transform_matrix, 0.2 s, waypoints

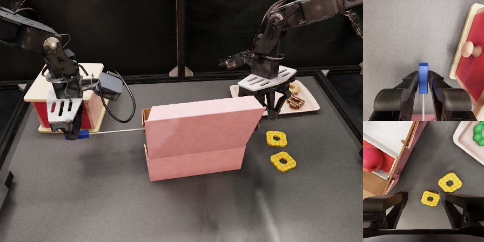R 142 -162 82, -22 1 -98, 57 -81 -14, 53. L 154 252 70, 0 0 -100, 100 8 0, 14. Camera -314 55 530, 73 -6 -69, -8 -100 0
right matrix: 0.789 0.574 -0.220 0.142 0.590 -0.808 0.008 -0.162 -0.173 -0.136 -0.975 0.082; gripper: 0.053
left matrix: -0.077 0.997 0.003 0.154 0.997 0.077 0.005 0.252 0.004 0.003 -1.000 0.070; gripper: 0.014

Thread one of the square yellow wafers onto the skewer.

right matrix: 0.829 0.462 -0.315 0.135 0.463 -0.883 -0.077 -0.180 -0.314 -0.082 -0.946 0.069
left matrix: -0.077 0.997 0.002 0.154 0.997 0.077 0.005 0.252 0.005 0.002 -1.000 0.069; gripper: 0.000
